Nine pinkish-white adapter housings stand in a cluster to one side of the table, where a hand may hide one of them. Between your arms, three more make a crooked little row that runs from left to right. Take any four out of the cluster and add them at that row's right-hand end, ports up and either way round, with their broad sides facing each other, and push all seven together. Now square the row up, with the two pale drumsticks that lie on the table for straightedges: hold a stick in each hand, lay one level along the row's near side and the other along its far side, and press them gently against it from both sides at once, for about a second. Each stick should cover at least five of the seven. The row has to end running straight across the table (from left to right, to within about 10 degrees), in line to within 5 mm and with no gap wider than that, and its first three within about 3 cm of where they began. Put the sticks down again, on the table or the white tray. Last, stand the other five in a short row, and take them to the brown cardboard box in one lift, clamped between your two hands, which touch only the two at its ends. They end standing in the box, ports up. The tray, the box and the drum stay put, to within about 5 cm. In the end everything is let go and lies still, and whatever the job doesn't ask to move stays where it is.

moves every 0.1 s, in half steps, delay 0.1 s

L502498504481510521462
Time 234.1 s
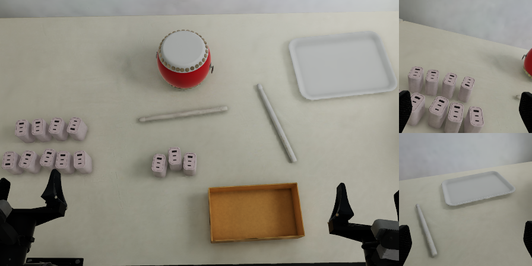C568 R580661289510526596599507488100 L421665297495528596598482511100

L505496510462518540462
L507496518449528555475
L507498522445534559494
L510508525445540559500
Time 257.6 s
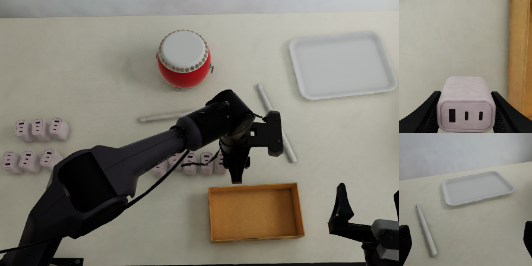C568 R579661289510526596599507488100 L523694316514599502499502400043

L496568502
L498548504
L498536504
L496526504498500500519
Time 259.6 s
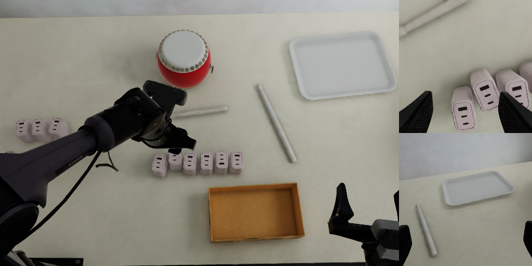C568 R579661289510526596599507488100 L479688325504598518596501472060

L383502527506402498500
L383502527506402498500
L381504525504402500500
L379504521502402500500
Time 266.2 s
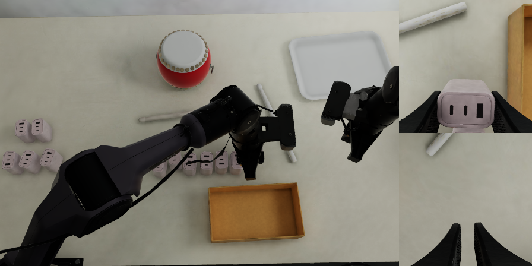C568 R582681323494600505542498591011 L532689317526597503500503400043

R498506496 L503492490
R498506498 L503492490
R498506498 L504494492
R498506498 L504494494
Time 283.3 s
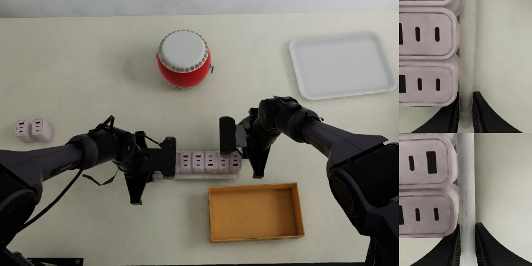C568 R530708322482598499500501600012 L472709308517599500499500400011

R503496522506506500490 L499498486
R503498522506506500490 L499498486
R503498522506506500490 L501498486
R503498522504506500490 L501500488
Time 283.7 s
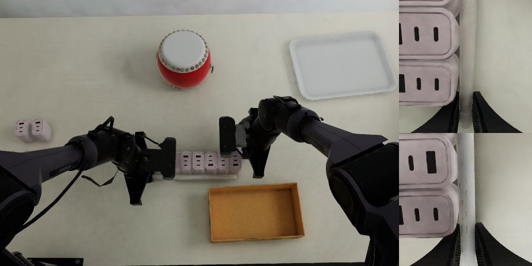C568 R530709323483599499500501600012 L472709308517599500499501400011

R501496518504506502490 L499500490
R501496514504504502490 L500500494
R502498508
R502498506
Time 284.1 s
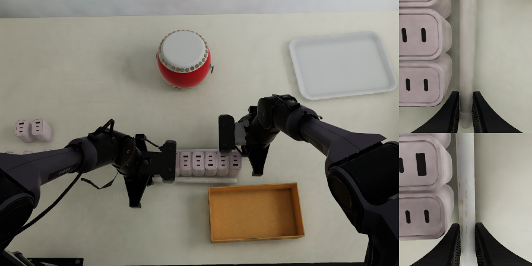C568 R530709324483599500500500600012 L472709307516599500498500400011

R502498504
R502498504
hold
hold
hold
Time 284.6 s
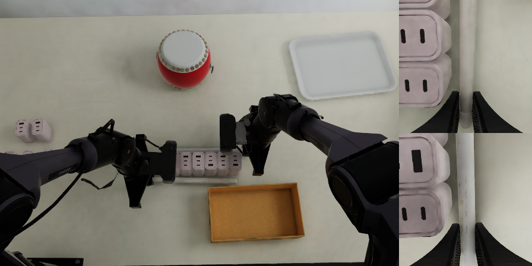C568 R530709324483599500501500600012 L472709306516599500497500400011

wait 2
R529498510 L498504496
R557496523 L496506492500496500490
R595498522 L496512492
R617500513 L498516494
R628504502 L500512498
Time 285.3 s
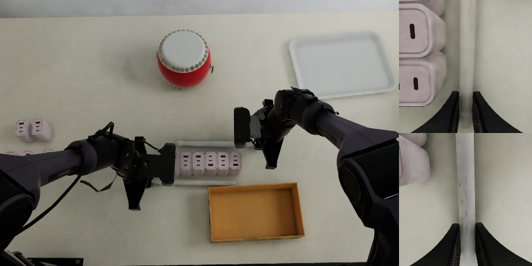C568 R540708329483599503503498600012 L471710305516599500498500400011

R630506494496496500490 L500510498
R628506493 L500508498498500502519
R628504493 L498506496496500502519
R582510489496496500490 L498502498496500502514
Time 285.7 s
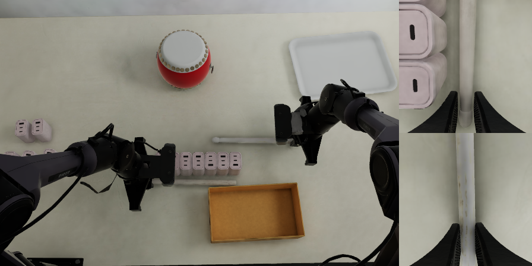C568 R563709331484599504503497600012 L471710305517599501499501400021

R537516486494496500490 L498496498
R503518484494496500490 L498456498
R495518484494496500490 L498416500
R493512484494494502518 L484396505500502502533
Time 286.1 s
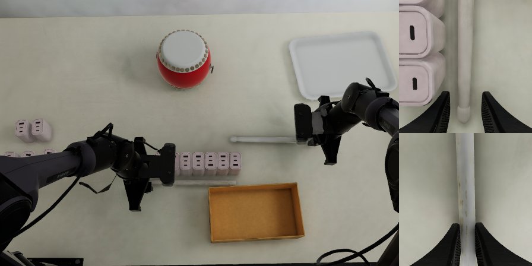C568 R571709331484599504503497600012 L472707305517598500499501400028

R493510486494496502518 L466398508500504504533
R493504486494496500514 L419430515499508510520
R493498488 L377458525499512516500
R493464488 L352476531501518518500
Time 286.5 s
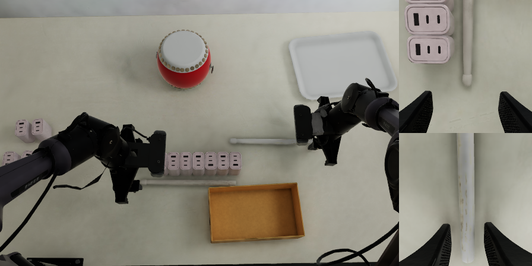C568 R571710331483599503502497600029 L465693307516599500497501400060

R493430488 L344482531501520520500
R493402490 L341486527501520520500
R494390494 L341488525499520520500
R496424494 L349496523499518518500
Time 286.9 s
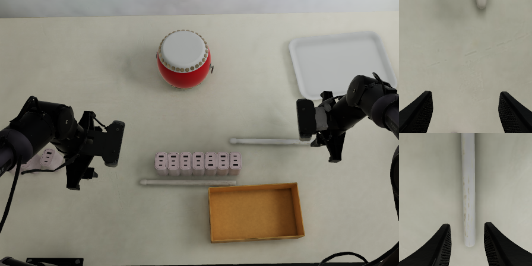C568 R571700330483599502502498600029 L441691313507600501488502401060

R498458492 L359502524501516514500
R498484492 L373518523501512512500
R498492494 L385534525498510508500
R498492496 L425528518498506506500
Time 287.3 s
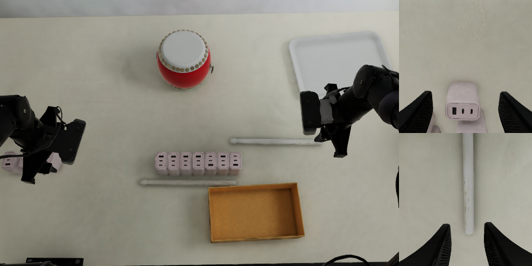C568 R570693330483599501501499600029 L419692316501600500481500402060

R498492496 L459514516500504504500
R498494498 L483502511
R498496498 L488500507
L490500505
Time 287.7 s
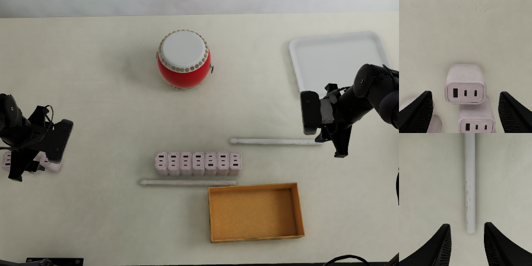C568 R570693329483599501501499600029 L413694318500600501480501402060

L492500504
L492500504
L494500502
hold
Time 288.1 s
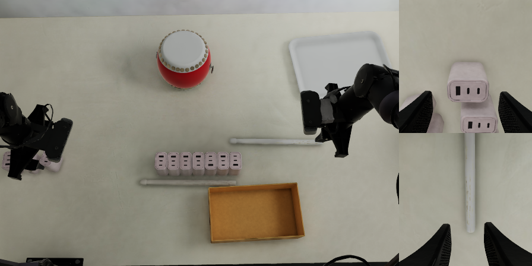C568 R570692329483599501501499600029 L412694318499600501479501402060

hold
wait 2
L500526496
L498552494
L498560494
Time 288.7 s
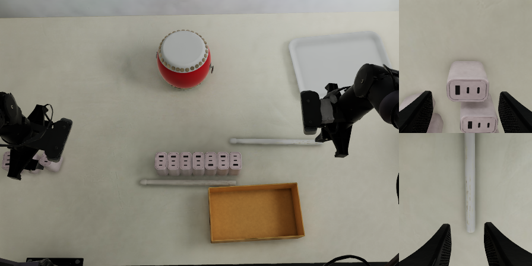C568 R570692329483599501501499600029 L412696318499600500479500402060

L500558498
L500540498
L502526498
L502514496502500500472
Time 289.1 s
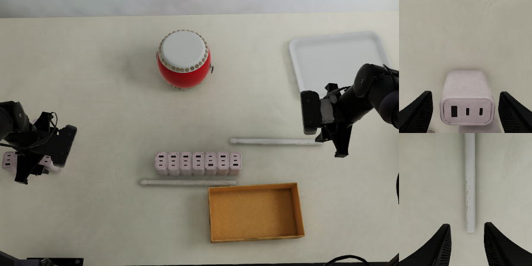C568 R570692329483599501501499600029 L411704318499600500479500402060

L502506496502500500472
L502504494500500500483
L502502494500500500490
L502458494500500500490
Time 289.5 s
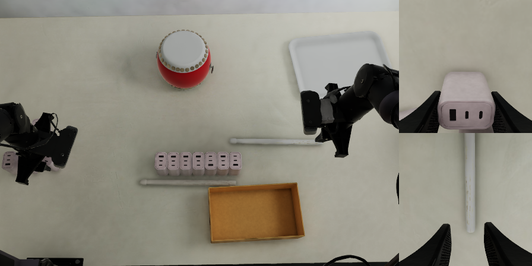C568 R570692329483599501501499600029 L411705318499600500479500402043

L502414494500500500490
L512384497
L520376501500498500490
L565414514500492500490
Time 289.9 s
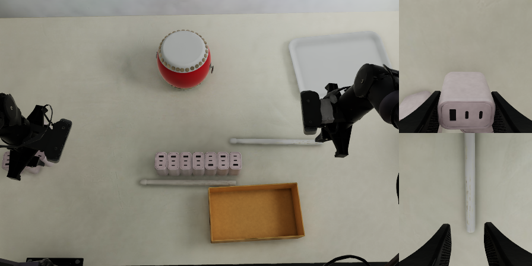C568 R570692329483599501501499600029 L412693319499600501479501402043

L610448528500488498490
L645478540500482498490
L659490547500480498490
L663498547498478498490
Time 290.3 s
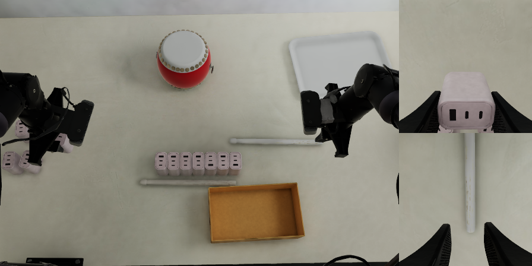C568 R570692329483599501501499600029 L429684324499600502483501401043

L663498547498478498490
L657500545498480498490
L651502541500482498490
L636510536500486498490
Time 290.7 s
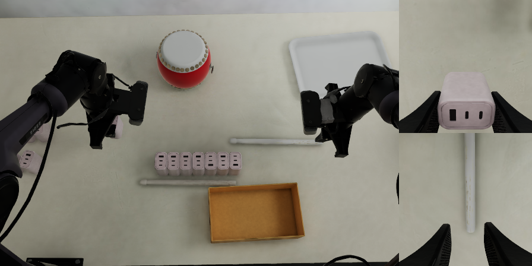C568 R570692329483599501501499600029 L456685333500600501493501400043

L624516533500488498490
L579512519500492500490
L539504508
L510496499
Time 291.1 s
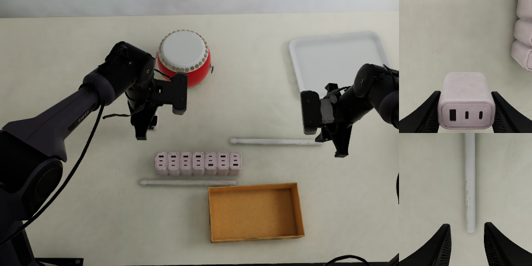C568 R570692329483599501501499600029 L473688338500600501498501400043

L504492500
L504492500
L504492500
L504496498
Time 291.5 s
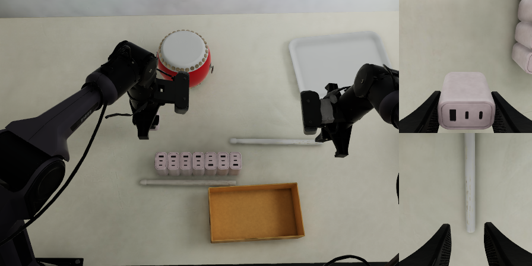C568 R570692329483599501501499600029 L474688338500600501499501400043

L504498498
hold
hold
hold
